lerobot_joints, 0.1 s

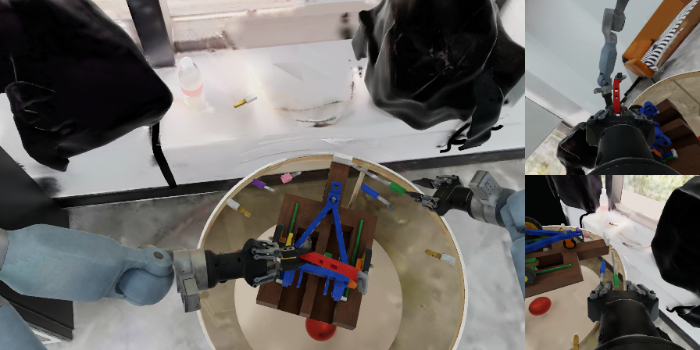R joints -155 -59 95 46 64 3 -47, 685 -123 110, 24 65 -72, 96 -25 9, 30. L joints -46 -23 120 -124 -9 -16 -33, 397 39 271, 53 -84 -12, -57 -25 -78, 19. Camera 129 17 1232, 37 15 -92, 39 -92 0
{"right_j1.pos": -155.2, "right_j2.pos": -59.4, "right_j3.pos": 94.7, "right_j4.pos": 46.5, "right_j5.pos": 64.1, "right_j6.pos": 2.6, "right_j7.pos": -47.3, "right_grip.pos": 29, "left_j1.pos": -45.7, "left_j2.pos": -23.5, "left_j3.pos": 120.3, "left_j4.pos": -124.1, "left_j5.pos": -8.8, "left_j6.pos": -16.2, "left_j7.pos": -33.0, "left_grip.pos": 18}

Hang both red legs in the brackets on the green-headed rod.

{"right_j1.pos": -155.9, "right_j2.pos": -60.2, "right_j3.pos": 94.8, "right_j4.pos": 45.5, "right_j5.pos": 64.1, "right_j6.pos": 3.0, "right_j7.pos": -47.1, "right_grip.pos": 29, "left_j1.pos": -45.7, "left_j2.pos": -23.5, "left_j3.pos": 120.3, "left_j4.pos": -124.1, "left_j5.pos": -8.8, "left_j6.pos": -16.2, "left_j7.pos": -33.0, "left_grip.pos": 0}
